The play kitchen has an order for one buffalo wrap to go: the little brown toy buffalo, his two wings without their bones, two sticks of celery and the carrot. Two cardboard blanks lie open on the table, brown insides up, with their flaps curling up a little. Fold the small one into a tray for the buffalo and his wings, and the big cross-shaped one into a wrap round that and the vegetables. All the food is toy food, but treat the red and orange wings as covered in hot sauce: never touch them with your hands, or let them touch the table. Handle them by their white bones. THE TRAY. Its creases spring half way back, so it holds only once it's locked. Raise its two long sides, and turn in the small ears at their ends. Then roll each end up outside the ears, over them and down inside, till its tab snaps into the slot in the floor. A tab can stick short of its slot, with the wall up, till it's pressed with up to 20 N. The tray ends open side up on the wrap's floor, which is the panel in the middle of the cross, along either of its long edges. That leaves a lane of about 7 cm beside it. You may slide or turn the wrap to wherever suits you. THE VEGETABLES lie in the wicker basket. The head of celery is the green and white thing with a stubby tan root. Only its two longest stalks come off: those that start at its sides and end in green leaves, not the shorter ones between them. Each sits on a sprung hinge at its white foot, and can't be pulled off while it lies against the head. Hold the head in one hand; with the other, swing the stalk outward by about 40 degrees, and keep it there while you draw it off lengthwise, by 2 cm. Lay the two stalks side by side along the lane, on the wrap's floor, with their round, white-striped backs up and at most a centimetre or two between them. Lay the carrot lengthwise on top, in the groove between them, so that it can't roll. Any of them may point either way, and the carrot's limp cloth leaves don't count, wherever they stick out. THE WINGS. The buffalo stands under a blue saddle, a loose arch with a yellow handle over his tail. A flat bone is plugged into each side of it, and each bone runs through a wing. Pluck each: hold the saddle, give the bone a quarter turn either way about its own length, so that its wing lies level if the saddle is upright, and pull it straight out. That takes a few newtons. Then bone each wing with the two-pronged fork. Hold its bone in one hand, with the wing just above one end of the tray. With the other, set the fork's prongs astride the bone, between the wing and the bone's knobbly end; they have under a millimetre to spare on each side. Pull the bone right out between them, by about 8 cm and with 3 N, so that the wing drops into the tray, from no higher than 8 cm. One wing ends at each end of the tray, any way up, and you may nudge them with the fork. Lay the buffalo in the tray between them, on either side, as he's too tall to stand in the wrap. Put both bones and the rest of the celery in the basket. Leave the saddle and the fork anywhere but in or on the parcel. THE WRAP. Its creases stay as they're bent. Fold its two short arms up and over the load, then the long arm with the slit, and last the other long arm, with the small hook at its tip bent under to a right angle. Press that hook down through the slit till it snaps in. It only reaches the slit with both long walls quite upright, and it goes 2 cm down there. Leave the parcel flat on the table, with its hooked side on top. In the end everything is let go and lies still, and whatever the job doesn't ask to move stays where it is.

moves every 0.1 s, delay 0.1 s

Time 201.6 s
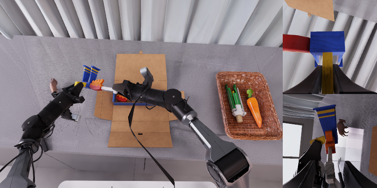C561 R475663346410526536530595506035 L440666354546519587415539537012

R495499491499495502484 L501491501502500496490
R495499491499495502484 L500492501502500496490
R495499491499494501491 L500494501502499496490
R495500491499494501500 L500494501502499497490
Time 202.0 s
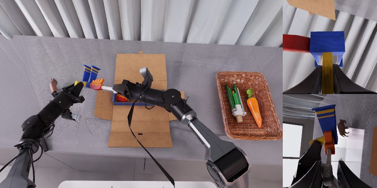C561 R474663347410526536530595506019 L441666354546518587416539537012

R495500490498494501500 L500495501501500497490
R496501490498494501500 L500496500501500497490
R496501490498494501494 L500496500501500497490
R495502490499494501494 L501496500
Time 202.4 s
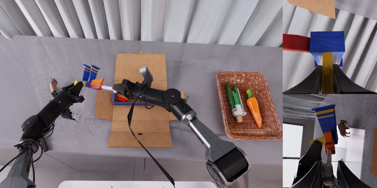C561 R474662347410525536529595506017 L440665354546517587416539537012

R495502489499494501500 L501496500501500497490
R496502490499494501500 L501496500501500497490
R496502490498494501500 L501496500501500497490
R496502490498494501500 L501496500500500497490
